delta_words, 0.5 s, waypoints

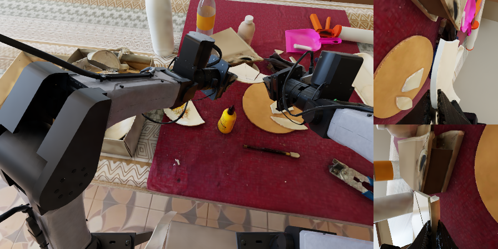R 227 431 360, -25 54 80, 27 84 -48, 6. L 133 439 377, 76 48 44, 29 -86 42, 7. Camera 561, 0 89 45, 100 0 0

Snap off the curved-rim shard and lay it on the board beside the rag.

R right 30 down 10 near 5 tipnear 7 tipright 7 close 6 L down 2 near 2 cw 1 close 7
